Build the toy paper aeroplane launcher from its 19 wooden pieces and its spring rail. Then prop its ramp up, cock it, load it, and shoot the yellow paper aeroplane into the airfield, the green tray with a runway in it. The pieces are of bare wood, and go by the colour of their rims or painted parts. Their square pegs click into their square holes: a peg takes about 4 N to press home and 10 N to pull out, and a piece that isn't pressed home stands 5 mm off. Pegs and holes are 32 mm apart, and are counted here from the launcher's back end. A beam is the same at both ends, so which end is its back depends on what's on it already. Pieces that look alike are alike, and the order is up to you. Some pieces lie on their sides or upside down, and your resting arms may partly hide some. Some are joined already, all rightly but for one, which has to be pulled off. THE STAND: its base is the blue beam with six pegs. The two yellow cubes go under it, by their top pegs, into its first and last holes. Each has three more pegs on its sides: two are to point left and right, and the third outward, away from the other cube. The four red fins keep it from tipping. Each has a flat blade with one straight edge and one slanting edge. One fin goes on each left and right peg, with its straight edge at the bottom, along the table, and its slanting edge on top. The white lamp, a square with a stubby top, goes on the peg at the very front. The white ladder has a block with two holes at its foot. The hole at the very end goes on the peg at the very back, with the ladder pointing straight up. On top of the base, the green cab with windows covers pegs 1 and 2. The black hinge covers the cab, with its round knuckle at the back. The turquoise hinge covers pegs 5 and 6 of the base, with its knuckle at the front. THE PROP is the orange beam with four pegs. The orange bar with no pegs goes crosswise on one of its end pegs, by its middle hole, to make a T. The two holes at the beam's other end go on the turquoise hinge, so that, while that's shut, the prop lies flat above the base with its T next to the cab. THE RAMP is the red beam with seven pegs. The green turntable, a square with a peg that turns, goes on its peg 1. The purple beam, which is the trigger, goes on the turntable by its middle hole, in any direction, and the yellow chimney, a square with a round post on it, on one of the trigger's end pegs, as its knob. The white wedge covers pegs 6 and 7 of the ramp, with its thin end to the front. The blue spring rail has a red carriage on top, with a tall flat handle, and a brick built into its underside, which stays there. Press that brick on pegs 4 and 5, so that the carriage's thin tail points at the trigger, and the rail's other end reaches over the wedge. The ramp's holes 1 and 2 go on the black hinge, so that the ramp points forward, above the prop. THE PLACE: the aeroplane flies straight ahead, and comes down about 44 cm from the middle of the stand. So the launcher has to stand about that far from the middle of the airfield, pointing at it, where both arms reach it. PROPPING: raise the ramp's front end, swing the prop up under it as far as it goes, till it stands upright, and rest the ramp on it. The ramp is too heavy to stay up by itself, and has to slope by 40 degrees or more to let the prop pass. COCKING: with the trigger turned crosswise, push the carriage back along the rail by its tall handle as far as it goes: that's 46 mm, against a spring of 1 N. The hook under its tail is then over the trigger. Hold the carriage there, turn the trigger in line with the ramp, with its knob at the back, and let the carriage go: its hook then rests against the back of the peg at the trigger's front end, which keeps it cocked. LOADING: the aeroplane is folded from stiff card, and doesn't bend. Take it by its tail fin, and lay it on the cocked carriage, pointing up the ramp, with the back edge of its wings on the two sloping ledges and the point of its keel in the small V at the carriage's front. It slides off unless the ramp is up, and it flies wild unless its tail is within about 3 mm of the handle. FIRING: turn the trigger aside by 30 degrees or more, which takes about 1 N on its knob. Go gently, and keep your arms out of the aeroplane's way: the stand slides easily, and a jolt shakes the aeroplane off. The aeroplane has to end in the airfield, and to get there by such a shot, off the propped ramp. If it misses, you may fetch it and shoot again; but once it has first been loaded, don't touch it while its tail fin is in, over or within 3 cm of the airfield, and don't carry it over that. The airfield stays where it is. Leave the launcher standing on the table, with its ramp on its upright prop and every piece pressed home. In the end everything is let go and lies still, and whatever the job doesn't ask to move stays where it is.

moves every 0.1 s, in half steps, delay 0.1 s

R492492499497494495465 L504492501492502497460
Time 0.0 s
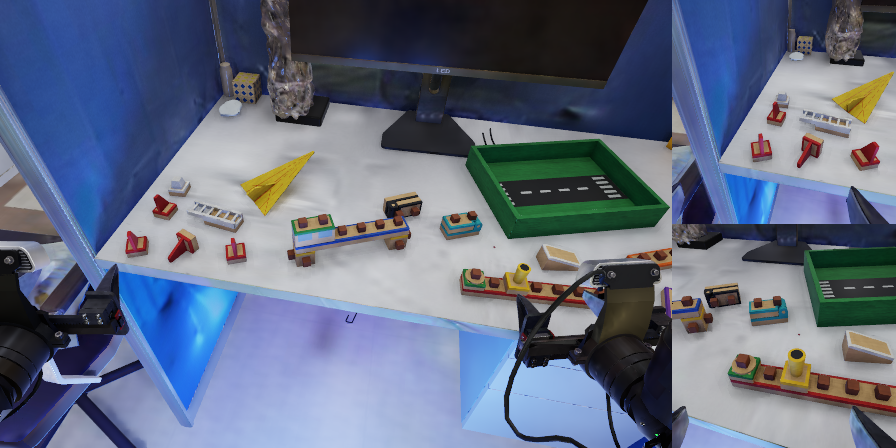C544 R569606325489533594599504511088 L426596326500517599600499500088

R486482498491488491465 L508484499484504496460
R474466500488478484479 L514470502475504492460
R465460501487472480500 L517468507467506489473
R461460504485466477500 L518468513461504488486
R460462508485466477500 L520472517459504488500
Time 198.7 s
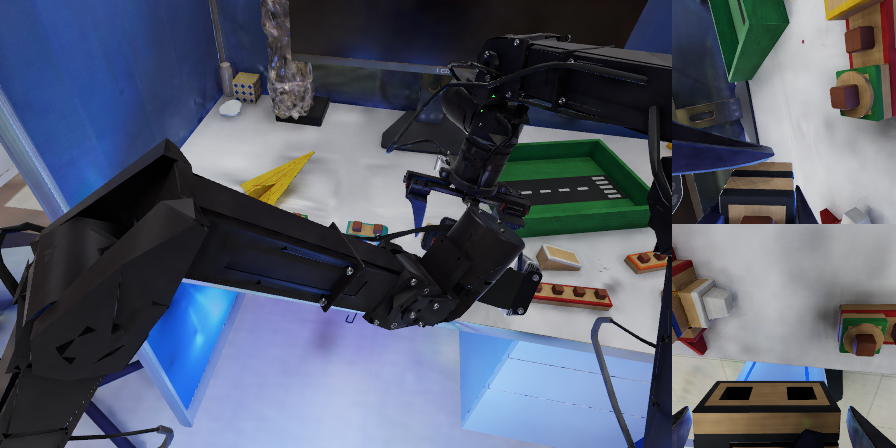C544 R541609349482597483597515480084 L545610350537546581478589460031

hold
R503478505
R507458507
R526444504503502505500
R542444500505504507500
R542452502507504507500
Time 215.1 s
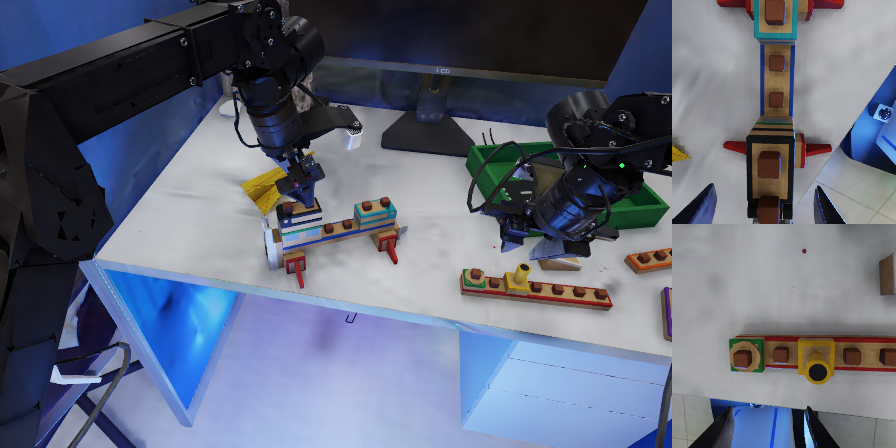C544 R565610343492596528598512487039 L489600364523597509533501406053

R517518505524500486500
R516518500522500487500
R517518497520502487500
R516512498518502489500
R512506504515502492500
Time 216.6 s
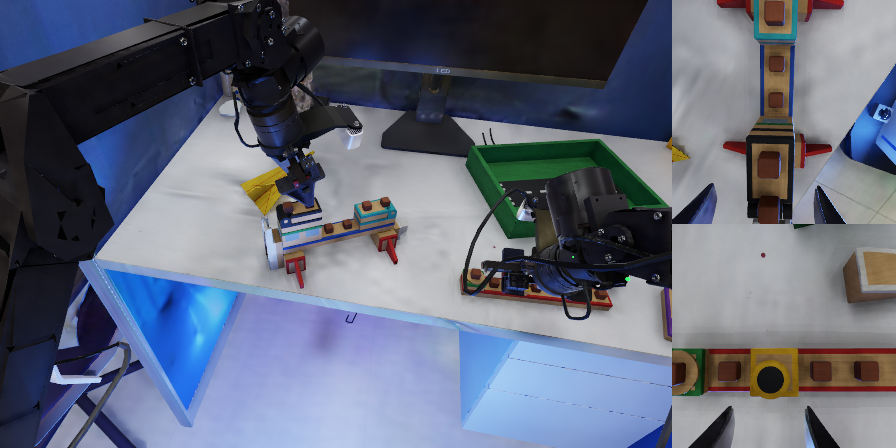C544 R570621341505587549599501488039 L490599364523597509533501406053

R503498505
R501498504
hold
hold
hold
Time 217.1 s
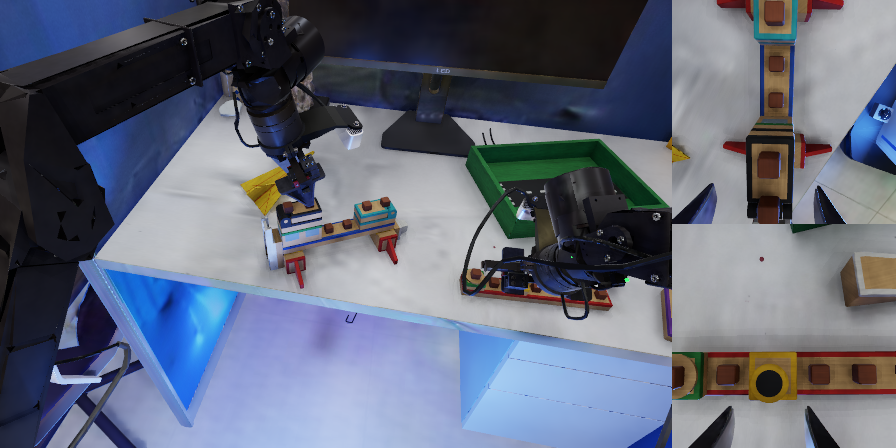C544 R571621341506587550599501488039 L490599364523597509533501406053

hold
R501512508
R502520514
R503522517
R502514512
R501512508
R501512506
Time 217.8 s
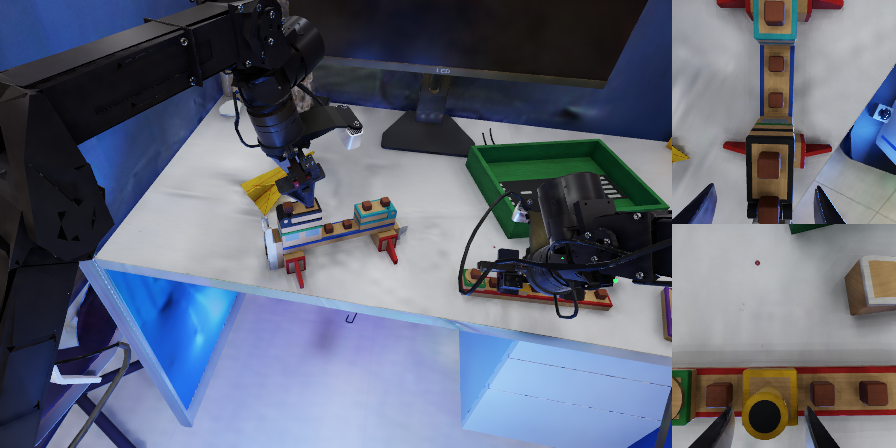C544 R571625344506586550599500487039 L490599364523597509533501406053

R501514506
R499514508
R499514508
R499510506
R500504502500498502460
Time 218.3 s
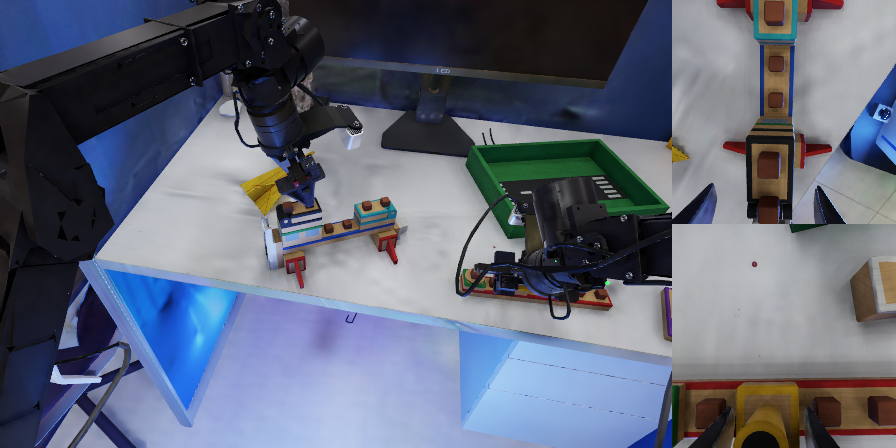C544 R572628346507586550599500487039 L490599364523597509533501406053

R500502500500498502460
R498502500500498502470
R498500500500498502470
R498500500500498502470
hold
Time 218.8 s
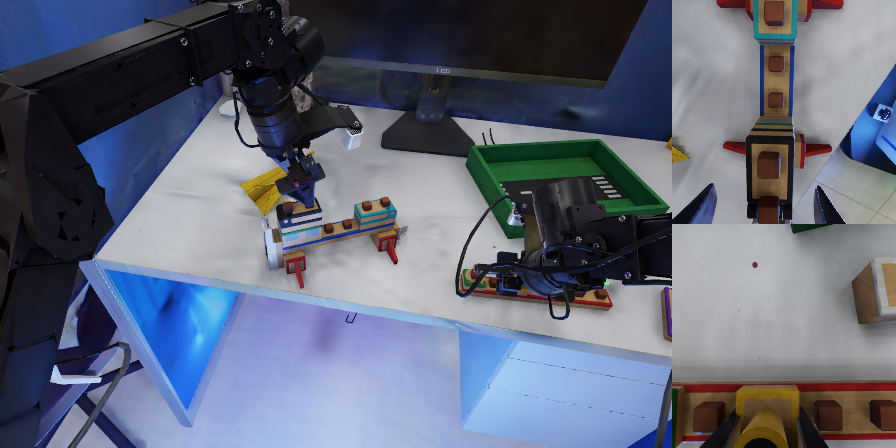C544 R572628346506586550599500488030 L490599364523597509533501406053

hold
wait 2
R498476500 L502490510505496495500
R498450500 L507480521510492487500
R506428499498500502490 L517476531515488482500
R514422498495500503490 L525474536518484478500
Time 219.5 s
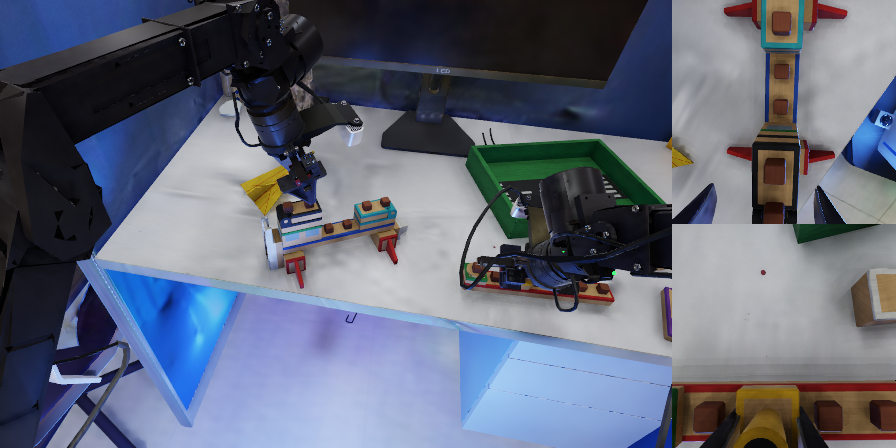C544 R571623346503587550599502489030 L491599366527596512535502406053

R519426493491500505490 L529478535516484478500
R512440488485498516490 L543484539518482472500
R502452484480494525490 L558488541521480467500
R488464484477494533490 L570486543522480461500
R478474482476494535490 L571482539521482459500
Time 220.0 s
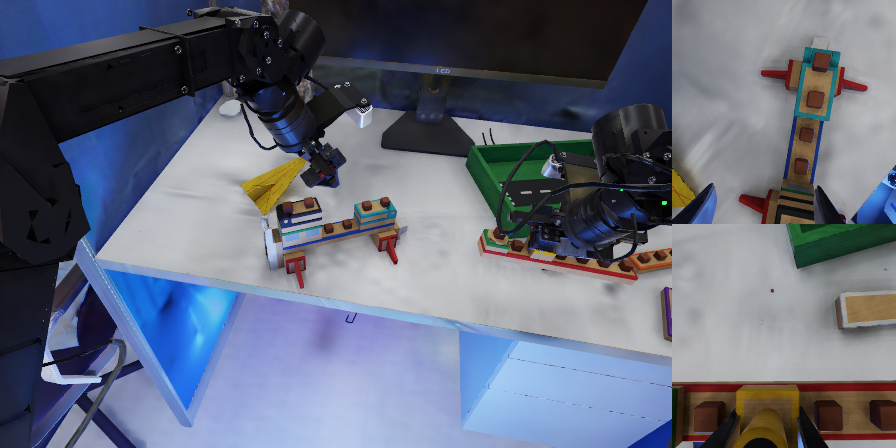C544 R573607346491590543598515489030 L500598374541587528548506412053

R470476483478494537490 L568478533519482456500
R468474485478496537490 L566474528519484456500
R468468487480498537490 L566470520517486454500
R468466487480498537490 L563468514515488454500
R467462489482500540490 L558464505514490452500
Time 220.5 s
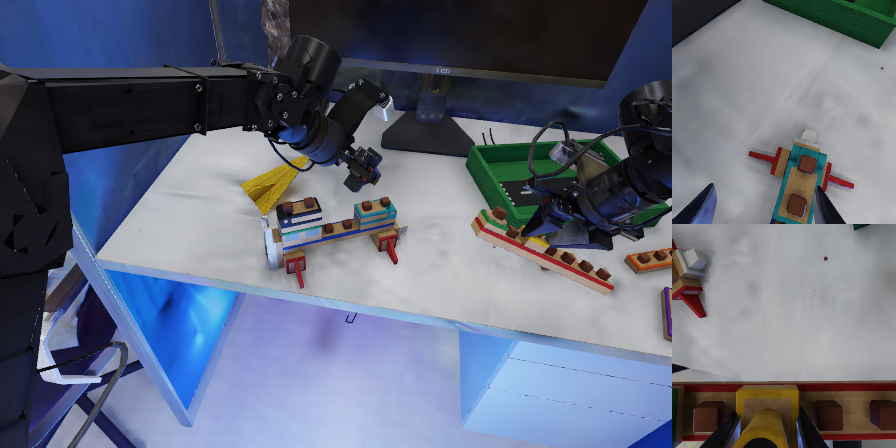C544 R567601344462588528590542487030 L515598378561567542558499419053

R469462491482502540490 L555460498514490452500
R471456493482502540490 L550454490512494451500
R470454495481504542490 L547450485512496451500
R472450498481506542490 L540448476510498449500
R472448500481506544490 L535448469510500449500
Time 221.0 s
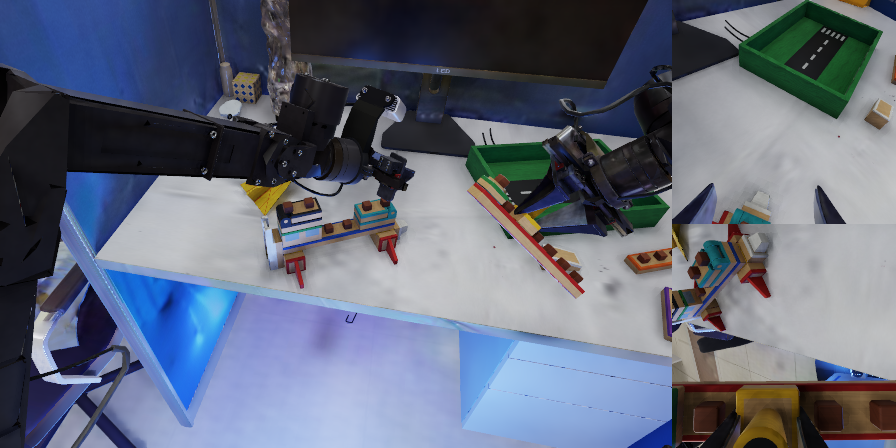C544 R561592345437576519573565479030 L526595374577541549559483421053

R473448502483506544490 L530446460508502451500
R473448504483508544490 L525444455508504451500
R469458507483508542490 L518442446506506450500
R464468511484506540490 L511444441506508450500
R464484511485502532490 L506446434506512450500
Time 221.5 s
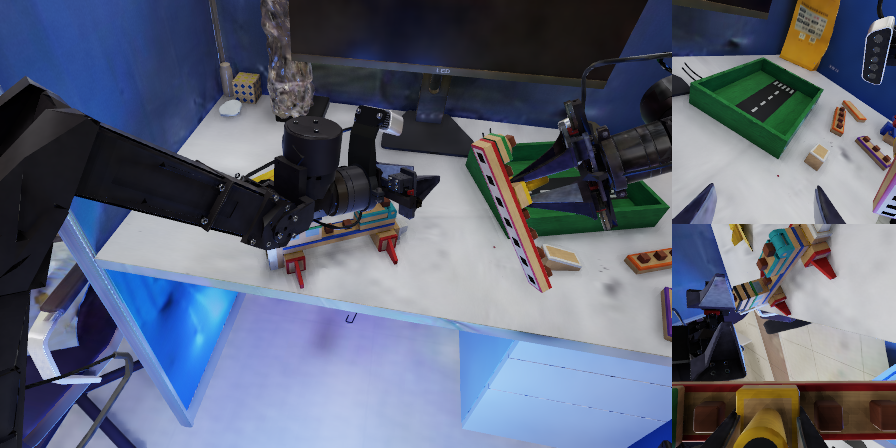C544 R556583347418555516548581467030 L533589363588512546547465419053

R465492507488500524490 L502450434505512454500
R475494502494500515490 L499458455505508466500
R488494500496500510490 L504476464504506474500
R494492499497500506490 L505494466501506478500
R494492497 L508502463501506480500
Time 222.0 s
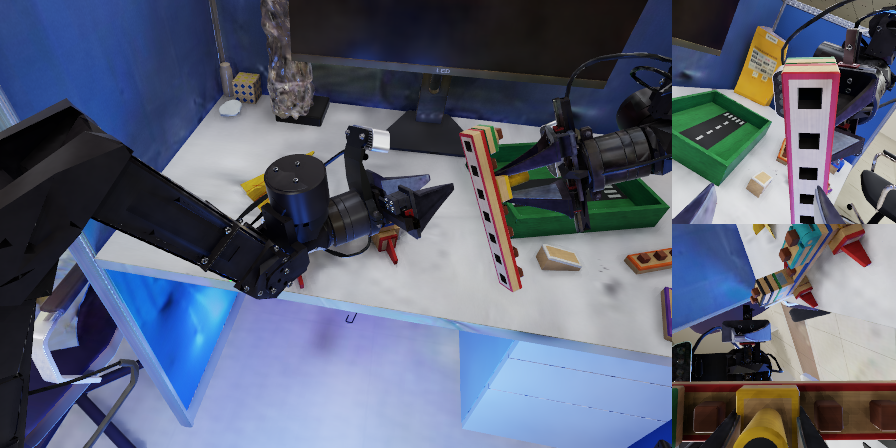C544 R551583349412545514538585463030 L534584350591488539530456415053

R495490495 L505496470501504482500
R495490495 L501490480502502484500
R496492497 L505490491502502488500
R496494497 L509490497501500492500
L510488500501498494500
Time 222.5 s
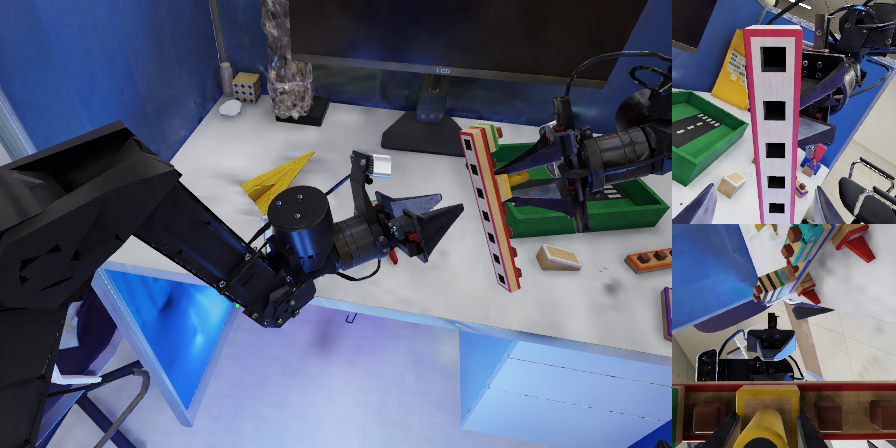C544 R551582349411544513537585462030 L537585345592480534522453414053

L512488500501498494500
L512492502501498494500
L508494503501498494500
L501492504
L497488504
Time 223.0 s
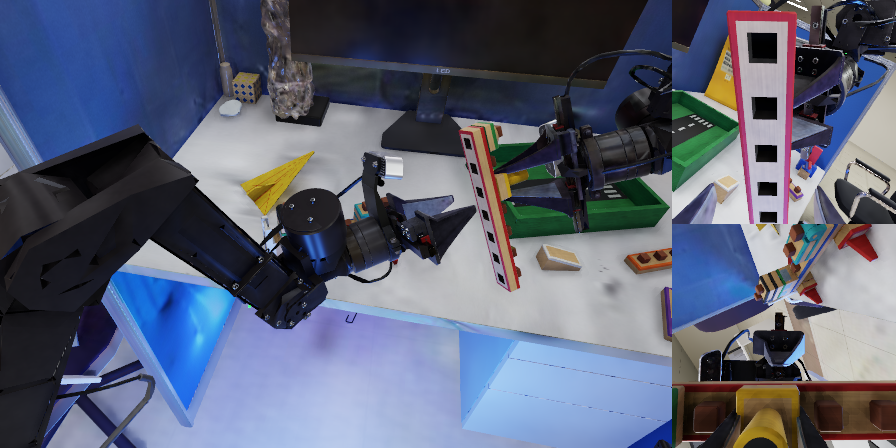C544 R551582349411544513536585462030 L540585344592479533520453414053

L495488503
L495490503
L495488503
L495490503
L498492502
L498496502
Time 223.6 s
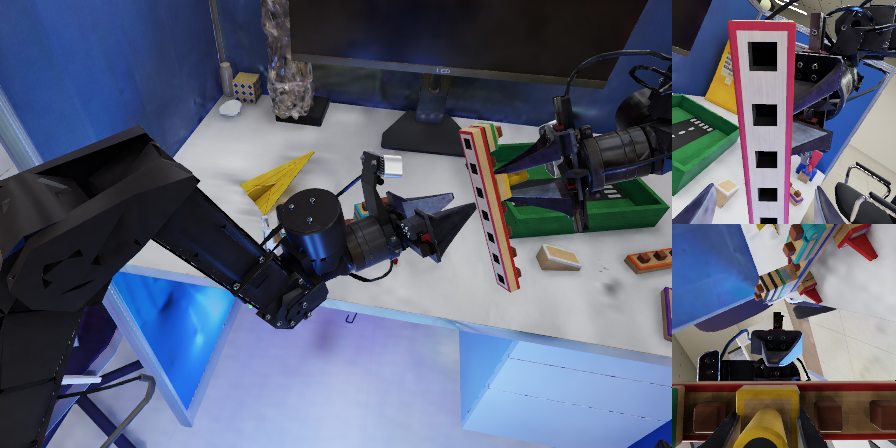C544 R551582349411544513536585462030 L540584344591477534520453414053

hold
hold
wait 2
L511496506
L523492510
L527496510
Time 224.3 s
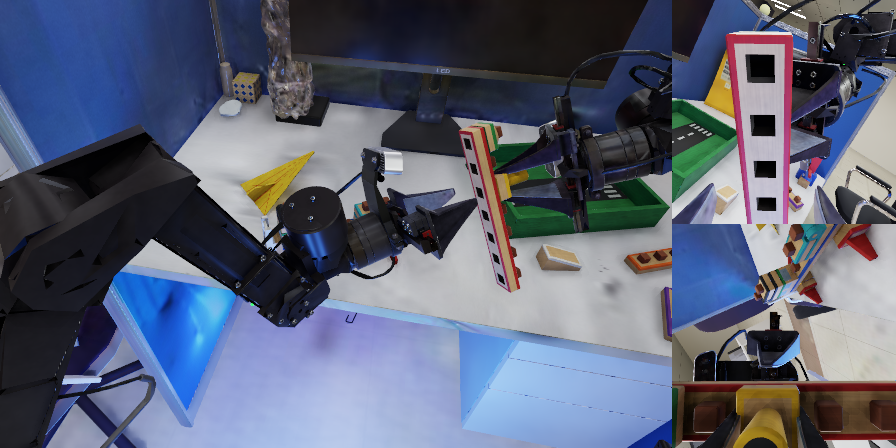C544 R551582349411544513536585462030 L541583345591475534520453414053

L517506505
L514506504
L515502506
L517502507
L517504505
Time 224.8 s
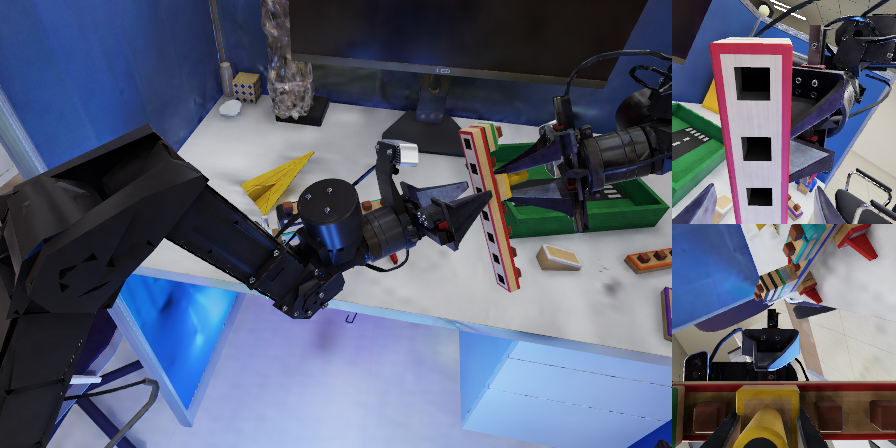C544 R551582349411544513536585462030 L545582347591475534520453414053

L517504505
L514502504
L508504503500500502460
L504506501500500502460
L502506500500500502461
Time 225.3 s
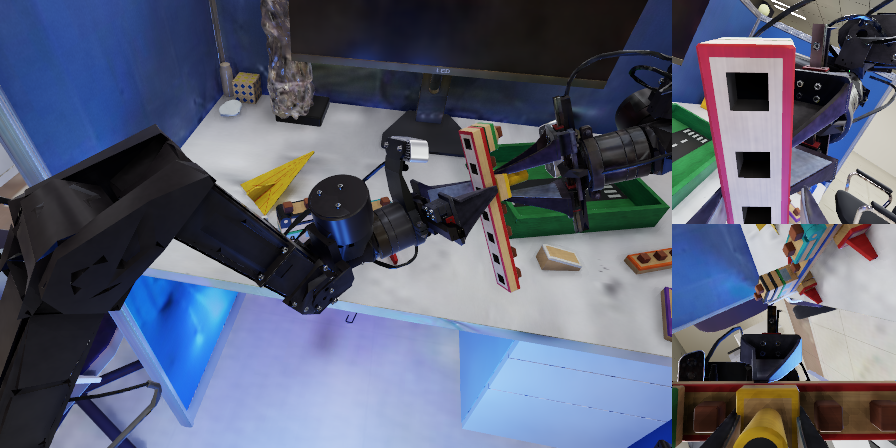C544 R551582349411544513536585462030 L547581348591476535520453414035

L502504498500500502469
L502504498500500502469
L502504498500502502469
L502504498
L502504498
L502504498
L502504498
L502504498
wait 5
R507500507504502499490 L498508502499500504490
R514500514509502495490 L495514505497500506490
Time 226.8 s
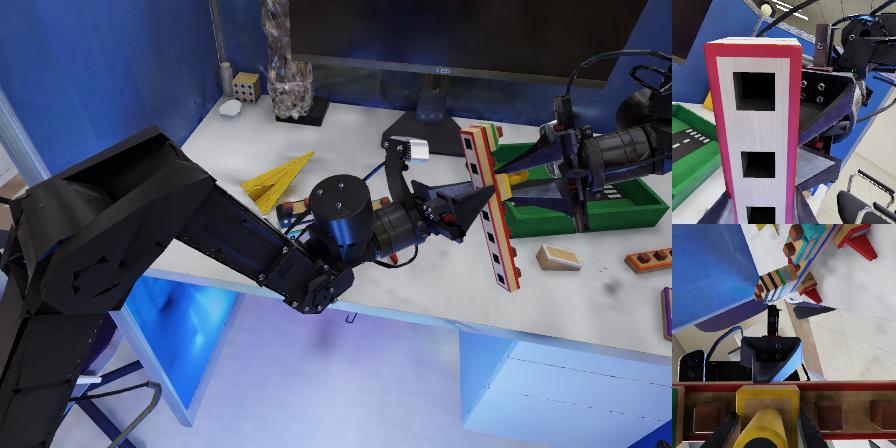C544 R551582349411544513536585462030 L547581348591476535521453414031

R519498519511504492490 L493518507497500508490
R523494524515504492490 L489520508495500509490
R523496522513504492490 L489520506495500507490
R526494526515504492490 L489524504495500507490
R532496529517506493490 L489528506495500507490
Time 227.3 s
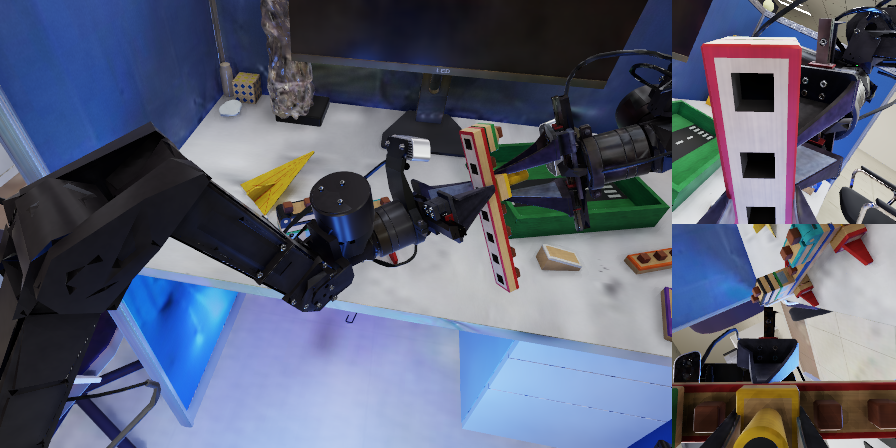C544 R551582349412546513538584463030 L548582348591478536522453415031

R536496532521508493490 L489530506495502507490
R539496536524508492490 L487534504493502507490
R543496539524510490490 L487536506493502509490
R548496542526510490490 L485538506493502509490
R548496542526510490490 L485538506493502509490
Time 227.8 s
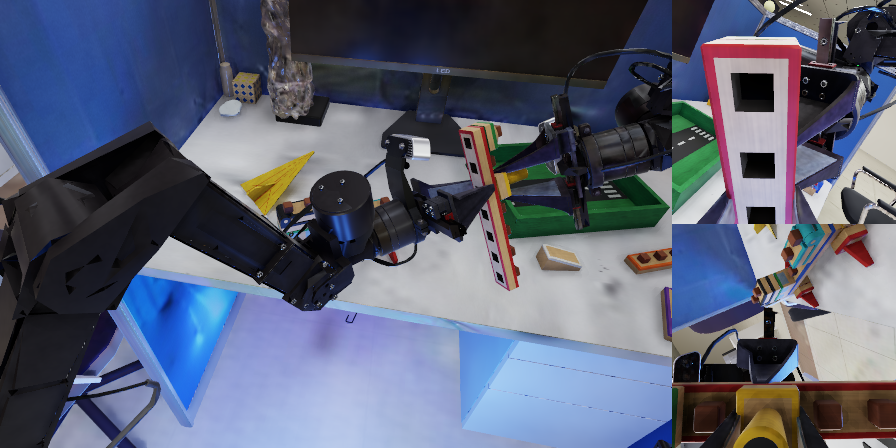C544 R551582350412546513539585463030 L547582349591478536523453415031

R546496540526510490490 L485536506493502507490
R546496540526510490490 L485536506493502507490
R546496540526510490490 L485536506493502507490
R521494521515504494490 L491518507495500503490
L493478505503496494490
R504500503 L495476505503496492490
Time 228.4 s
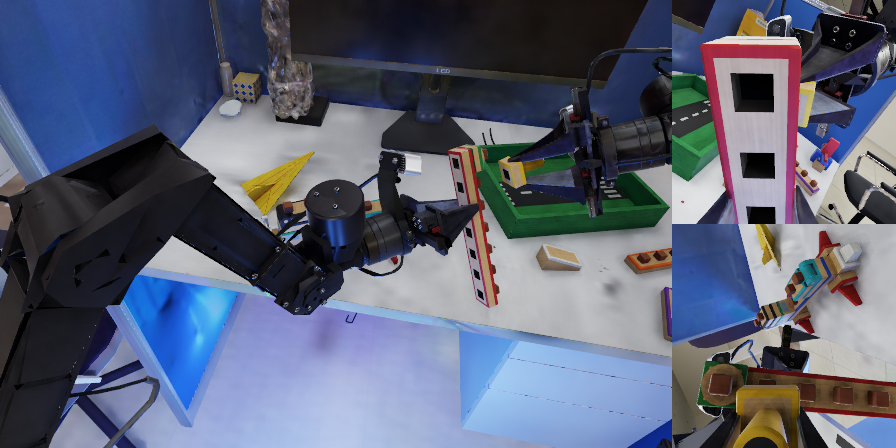C544 R557581355415547523540587471030 L545590350593487536525450417031

R504502501 L495482503503498494490
R504502501 L497490504
R504502501 L497494504
L498496502
L500496502
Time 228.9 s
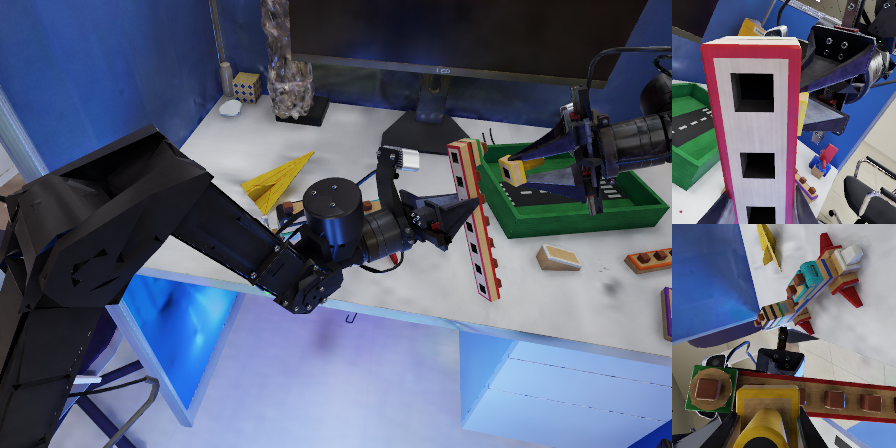C544 R557581355415547523541587472030 L545588350592484536525451416031

hold
hold
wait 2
R516508500503502494490 L492502497
R534512501506504489490 L487504494
R555526498512506478490 L489502494
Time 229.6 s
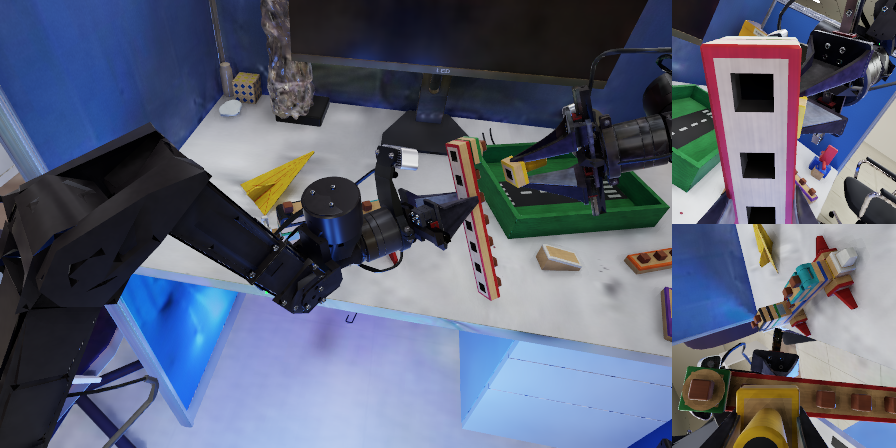C544 R559582355417549525543586473030 L544588350592484537525451416031

R564534494515508468490 L495500495
R543524495512506476490
R545522497512506476490
R558530493513508470490
R547524495510506475490
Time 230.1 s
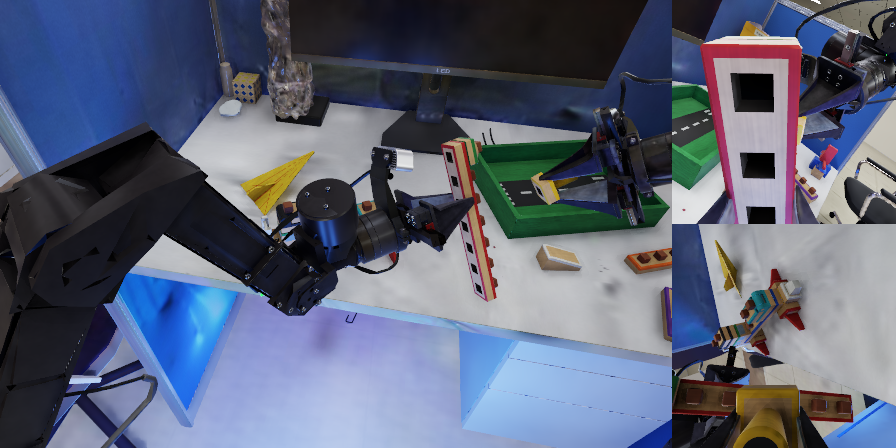C544 R571588354429562533558578476030 L543588350592484537525451416031

R549524495510506473490
R558528491513508470490
R552524494510508473490
R552524494508508473490
R558530489509508469490
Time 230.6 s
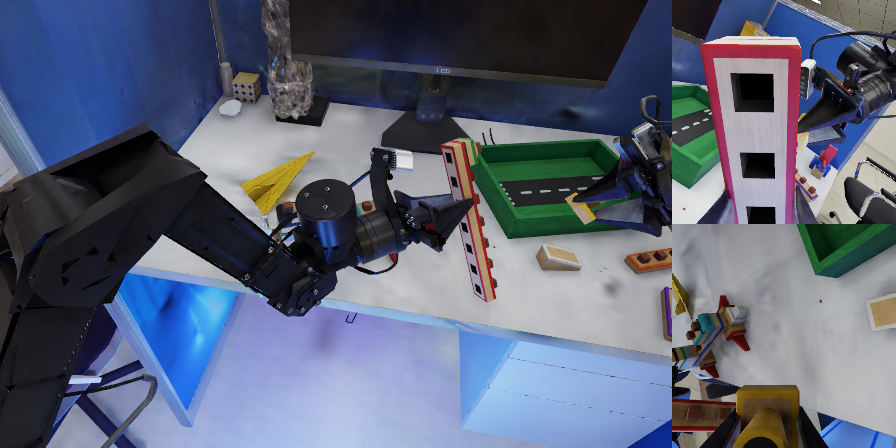C544 R584594351446573542571566477030 L543588349592484537525451416031

R554526490508508473490
R554526490506508473490
R561530485507508469490
R555526486504508472490
R557528485504508472490
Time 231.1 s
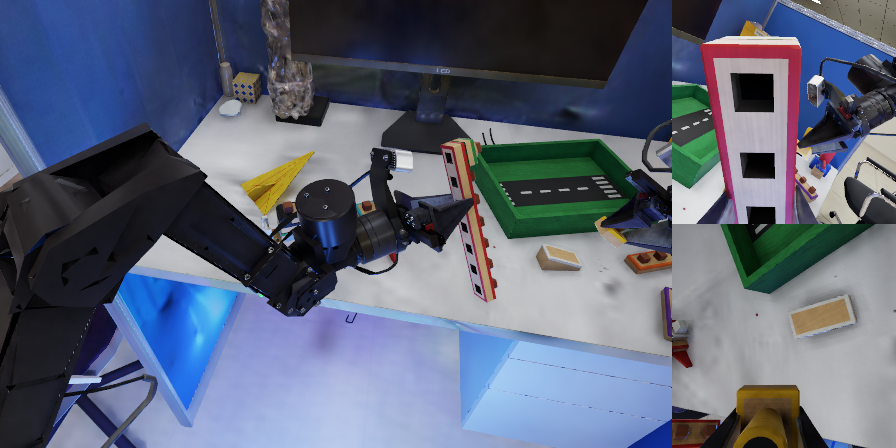C544 R596601347466581548582550474030 L543588349592484537525451416031

R562532481505510468490
R557528483505510470490
R558526481503510470490
R563530475503512470490
R556528476500510472490
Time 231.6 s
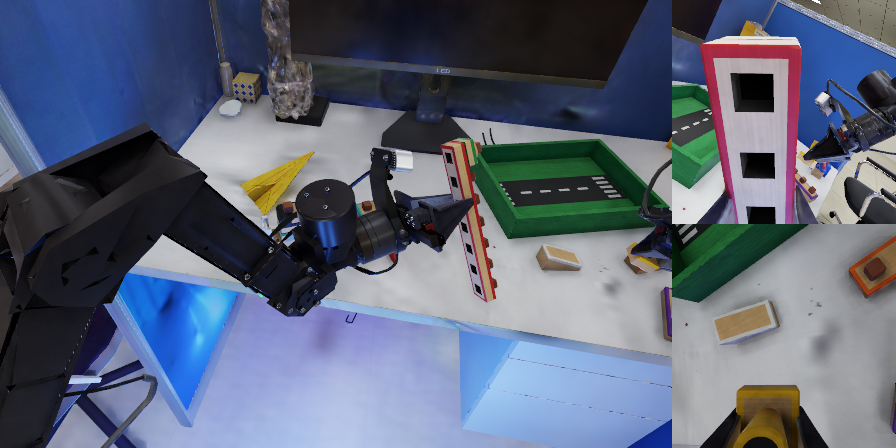C544 R608608341487586550589532468030 L543588349592484537525451416031

R557526474501510470490
R559528469501512468490
R555526470500512472490
R549522473498510473490
R542518476500510476490
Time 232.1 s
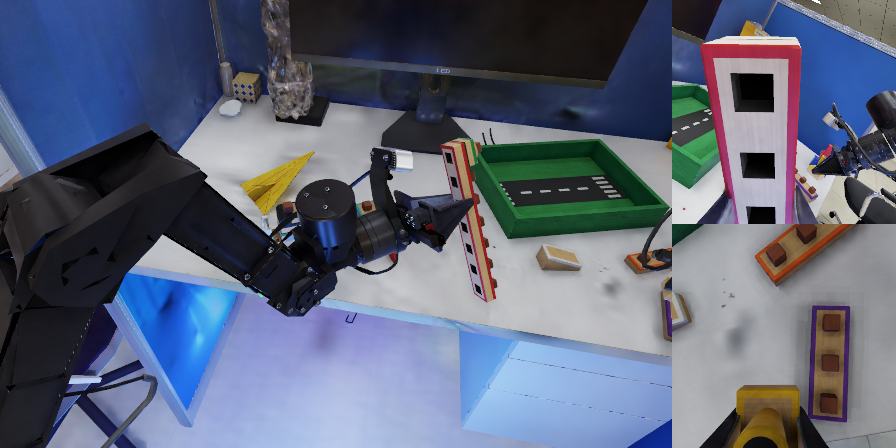C544 R620616333509587548590513459030 L543588349592484537525451416031

R538516478499510478490
R533512481501508482490
R524506490500506488490
R514508498501502492490
R510514502503502494490
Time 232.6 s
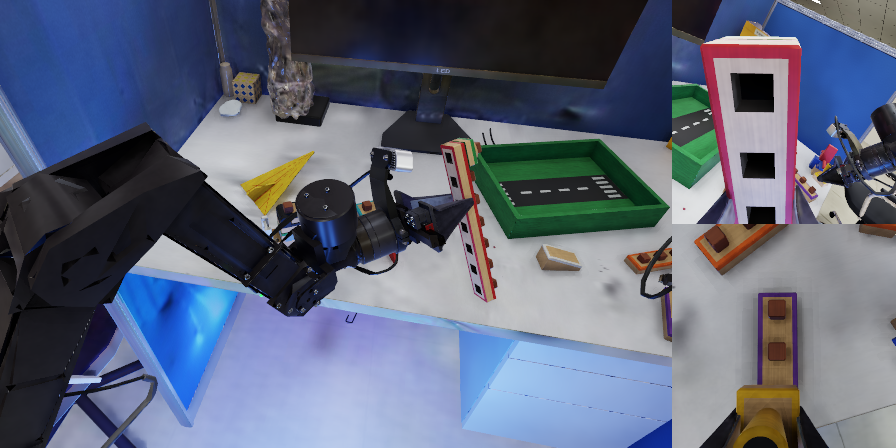C544 R626619328522586546589501455030 L543588349592484537525451416031

R508516501
R508514503
R506514503
R506516503
R506512503
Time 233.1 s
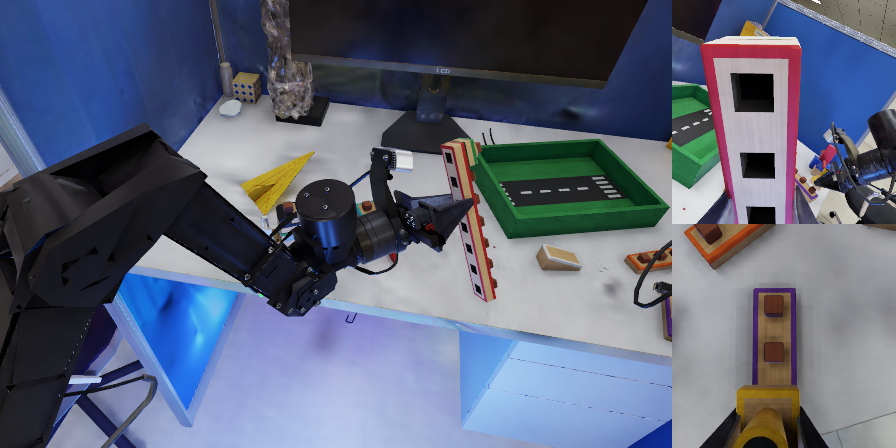C544 R626623328523586546589501455030 L543588349592484537525451416031

R506504503
R506500503
R506500501
R506500501
R506500503
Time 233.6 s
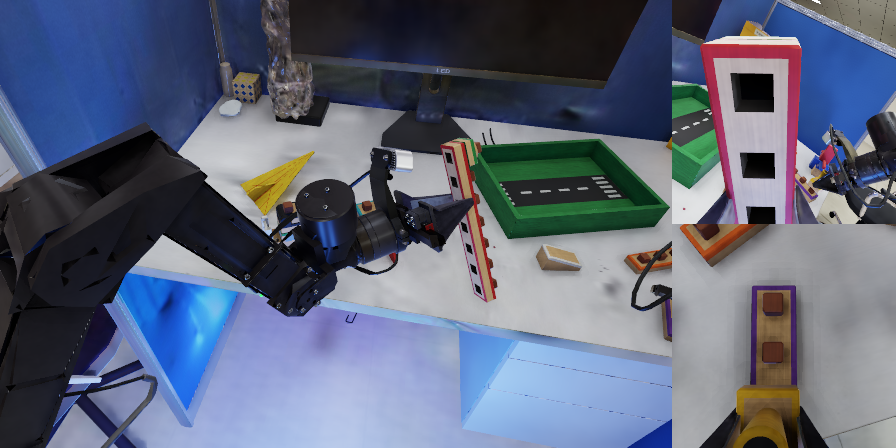C544 R626624328523586546589501455030 L543588349592484537525451416031

R504500501
hold
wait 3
R500502502
R502502502498500500490
R500504502
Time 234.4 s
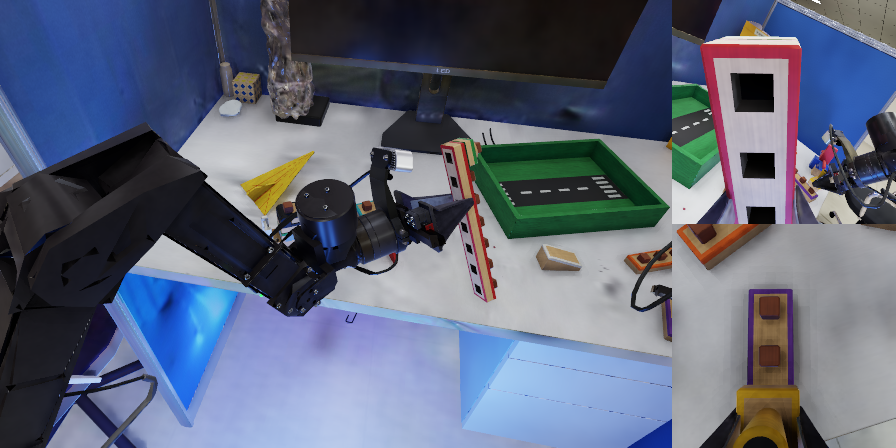C544 R627624328524585546589500454030 L543588349592484537525451416031

R500504500
R500504502498500502490
R500506502
R500508502497500504490
R500508502
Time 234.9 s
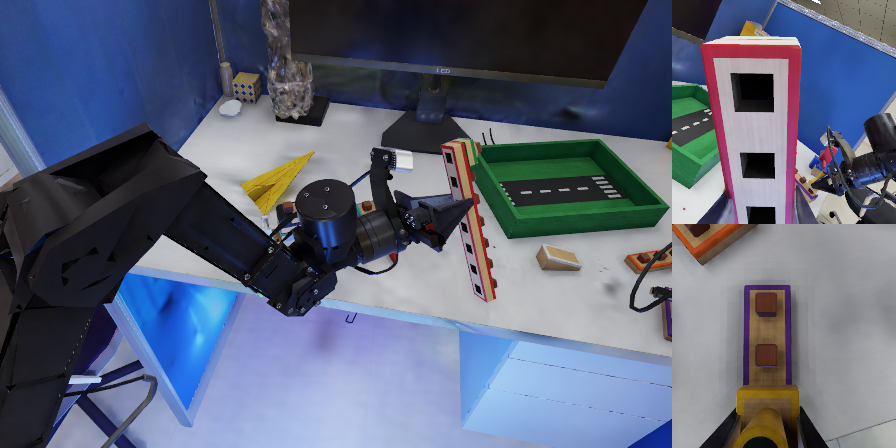C544 R627625328524586545589499454030 L543588349592484537525451416031

R498508500
R496508497
R496508497
R494508497
R495506495
R495506495
R495506495
R495506495
R495506495
R495506495
R495506495
R495506495
R495506495
R498498498500500500490
R502490498503502496490
R499490496
R495490495503500496490
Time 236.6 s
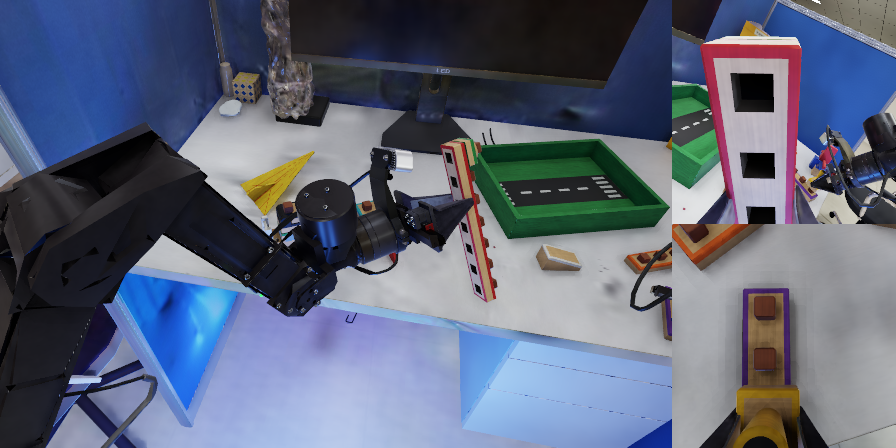C544 R628625328524586546589499454030 L543588349592484537525451416031

R496490499
R500490502
R503490505
R503490505
R503490505
R503490505
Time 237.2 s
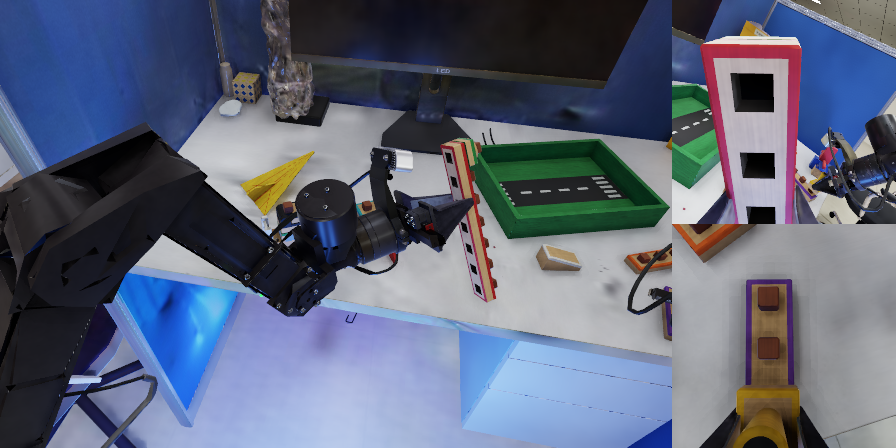C544 R627625327525586546589499454030 L543588349592484537525451416031

R503492505
R504496503
R504496503
R504496503
R504496503
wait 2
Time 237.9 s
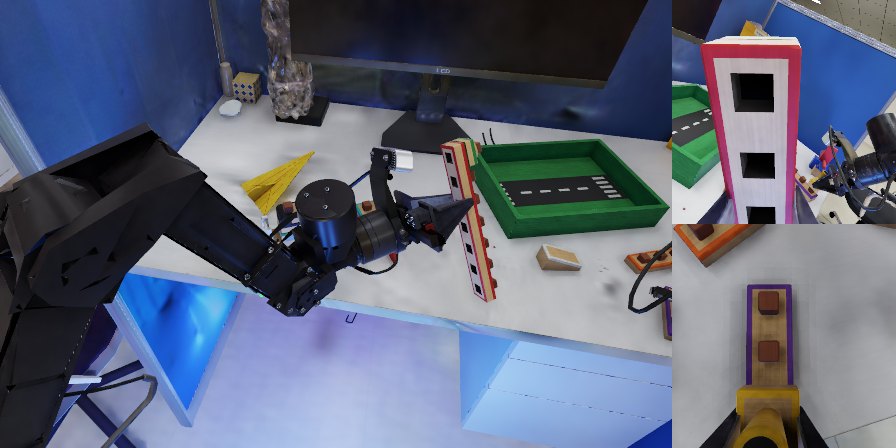C544 R627624328525585546589499454030 L543588349592484537525451416031

hold
R500500502
R497500504
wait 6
R500502500
hold
R500504500498498502490
R500506500
R498508498
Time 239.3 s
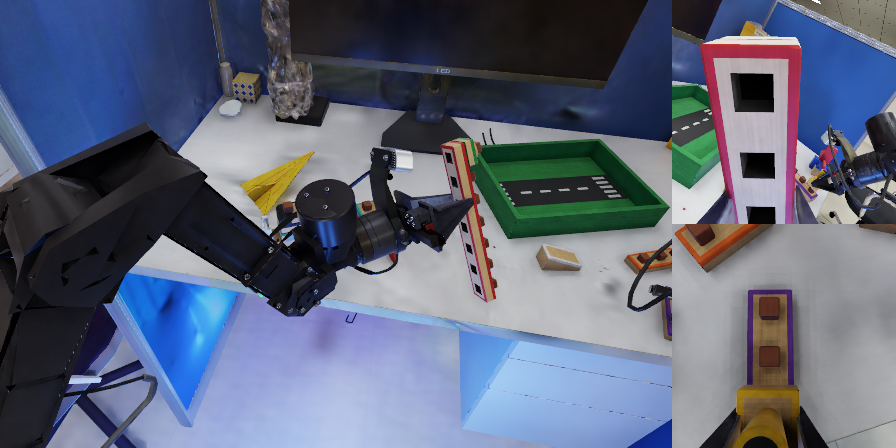C544 R627624328526585546589499454031 L543588349592484537525451416031

R498510498497500504490
R498510498
R498510500497500504490
R498506500
R498504500
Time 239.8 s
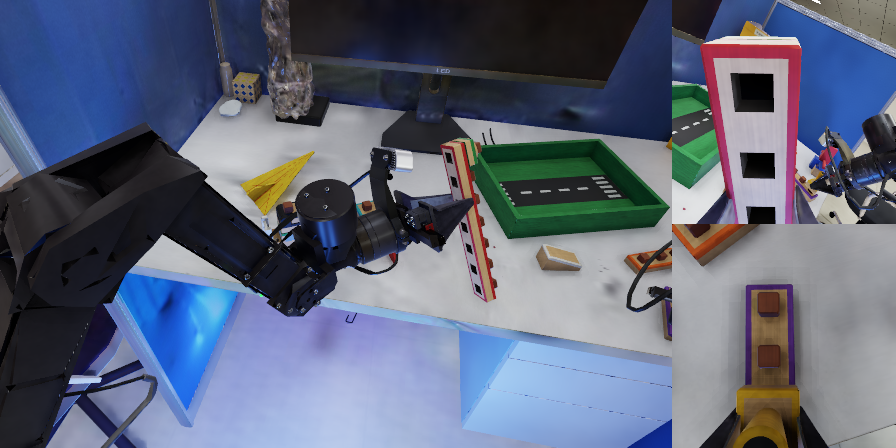C544 R627626328524586545589499454031 L543588349592484537525451416031

hold
hold
R496508497
R497514495498500502490
R495518493
R493518491495500503490
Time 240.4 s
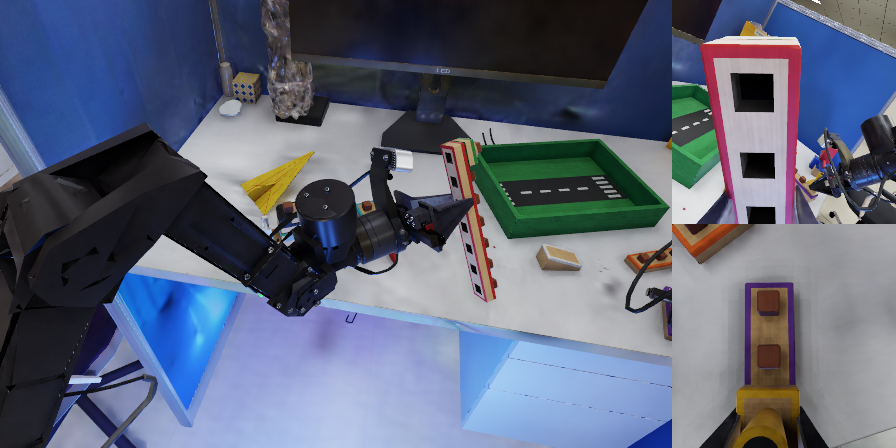C544 R627627328524586545589499454031 L543588349592484537525451416031

R490520486493500505490
R487524482491500507490
R487522482491500507490
R487520482491500507490
R487518482491500507490
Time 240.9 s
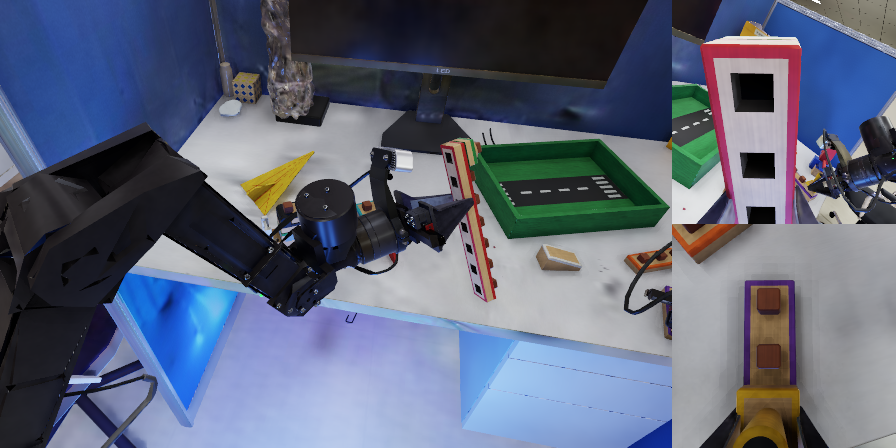C544 R627628329524586545589499454031 L543588349592484537525451416031

R487518482493500507490
R487518482493502507490
R486518484493500507490
R486518484493500507490
R486516484493500507490
R490514486493502505490
R492512489493500503490
R492512489493500503490
R490512488493500503490
R490512488493500505490
R489512490495500505490
R490512488495500505490
R492512489493502503490
R492512489493500503490
R490512488493500503490
R490512488495500503490
R496502497498500502490
R503494505502500498490
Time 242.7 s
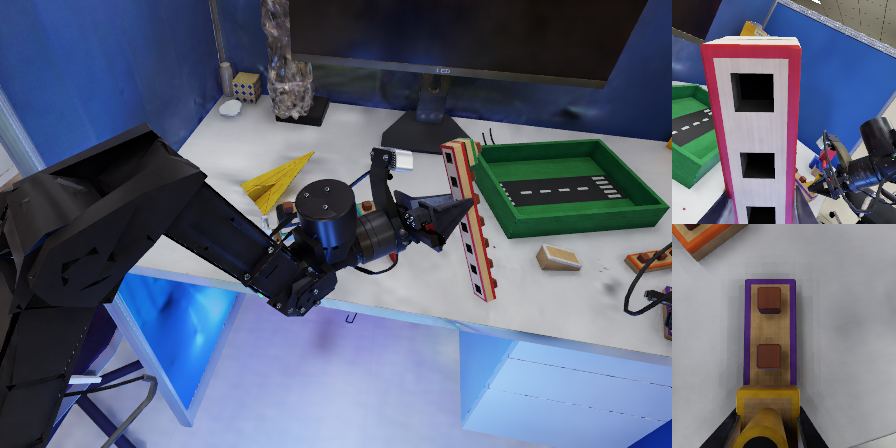C544 R627628328524586545589500454031 L543588349592484537525451416031

R502496502500500498523
R500496500500500498523
R502496502500500498519
R513482518507500493500
R517480521509500491500
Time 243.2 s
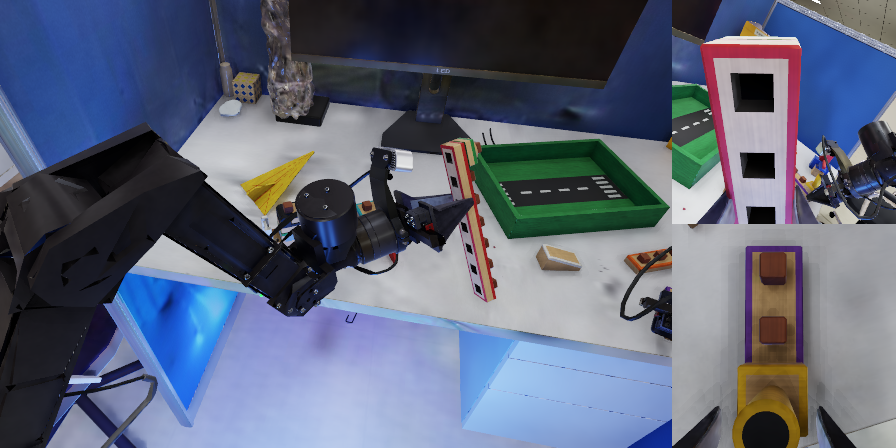C544 R625631326521589541589500454052 L543588349592484537525451416031

R517480521509500493500
R516482517509500493500
R506464503507500497500 L511494506508500499490
R495444491 L525488510518502499490
R486432498503500507500 L533488511525502498490
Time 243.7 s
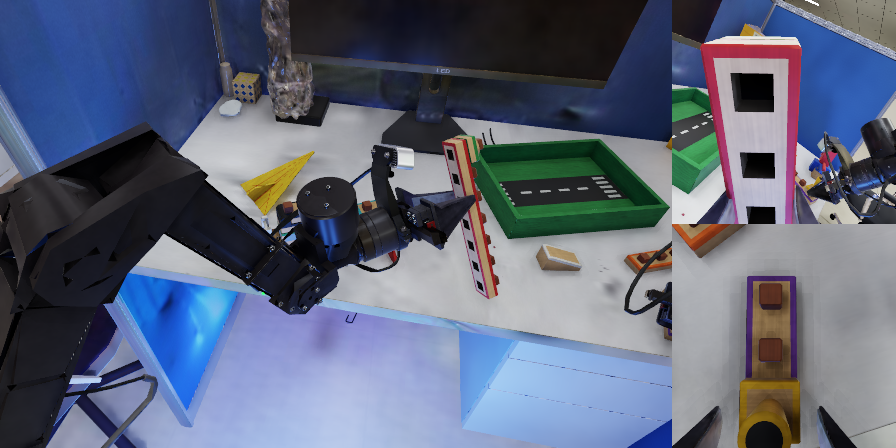C544 R627625328524586545589499454052 L544586350591482536525453415031

R480434509500502514500 L535492507526502500490
R477434515499504518500 L535490507529502498490
R470442526500506526500 L535490507533500497490
R462452537499508534500 L538492506535500497490
R465468531499508532500 L532494503529500498490
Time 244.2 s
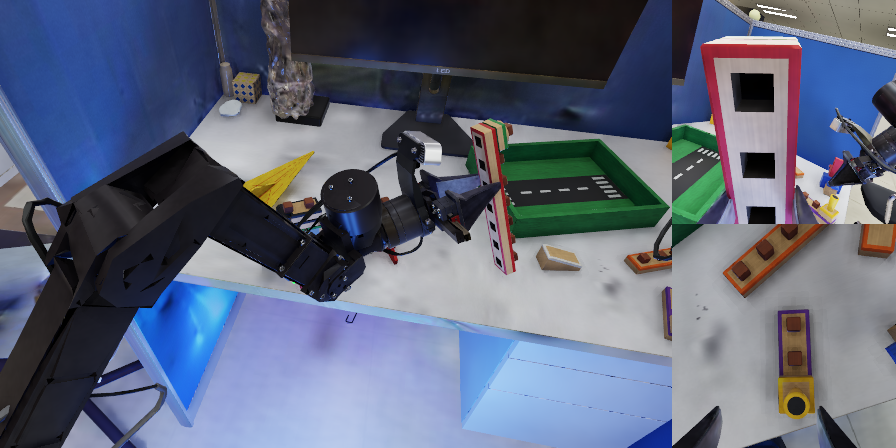C544 R624609332517587546587509451052 L552583353591472530522473406031

R459470530497510534500 L530492503529498498490
R454466537494512538500 L534492503535498497490
R463474529495510530500 L526496502527498498490
R458476524493510529500 L526498500529498496490
R451468531491512535500 L530494501533496495490
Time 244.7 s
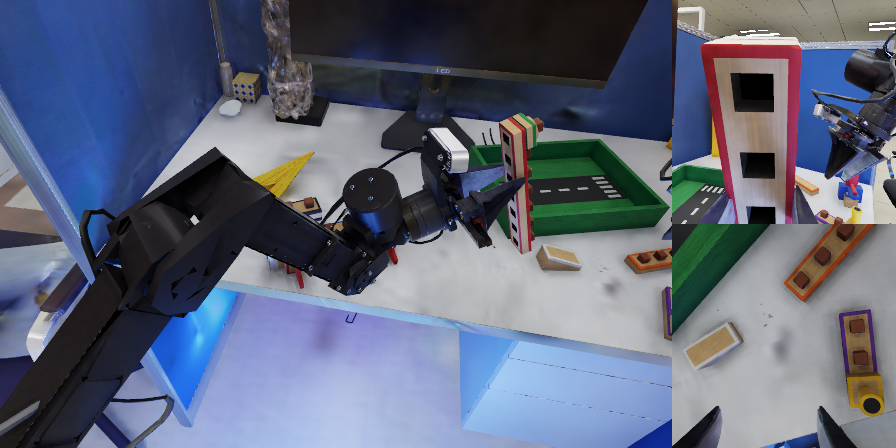C544 R616601341499590543578528444052 L559580354590463523522494403031

R460474526494508527500 L523500497525498498490
R456478520489512529500 L521502495527496496490
R448472524485514534500 L525498496535496493490
R459478518490510527500 L519502497525496496490
R455478513488510528500 L517504493525496498490
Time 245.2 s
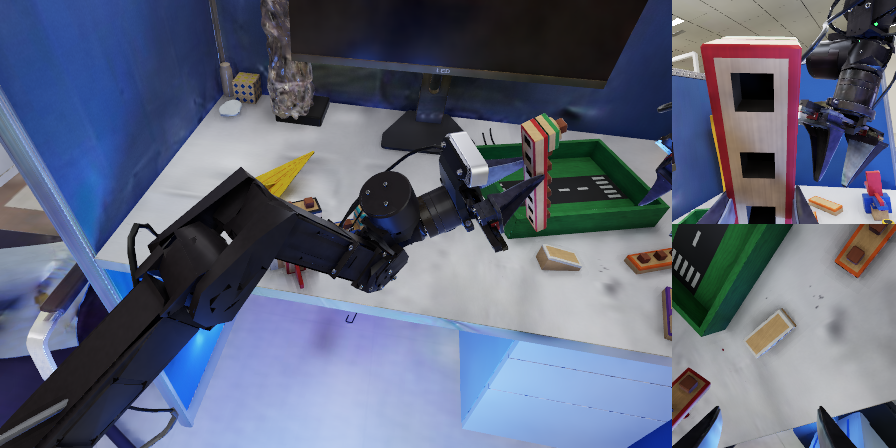C544 R606594348483591538566539436052 L565579354588455515525516404031

R446470520483514532500 L519500493529494494490
R432464524480516537500 L520504491529494494490
R426466519476516539500 L515508492523496495490
R429468513472518536500 L509506495514496498490
R434470508473516532500 L504504499506498501490
